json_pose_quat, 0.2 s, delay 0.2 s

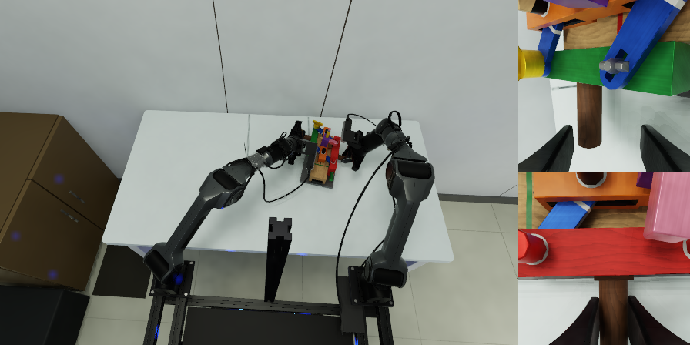R 448 -275 46, 10 37 -92, 98 -21 2, 19. L 518 -104 51, 64 -34 -69, -69 13 -71, 49. Camera -179 21 1016, 49 3 -87, 4 -100 -1
{"right": {"position": [0.448, -0.275, 0.046], "rotation": [0.114, -0.761, -0.618, -0.161], "gripper": 0.019}, "left": {"position": [0.518, -0.104, 0.051], "rotation": [0.168, -0.553, 0.734, -0.357], "gripper": 0.049}}

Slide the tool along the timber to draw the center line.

{"right": {"gripper": 0.000}, "left": {"position": [0.515, -0.096, 0.090], "rotation": [0.180, -0.546, 0.728, -0.374], "gripper": 0.050}}
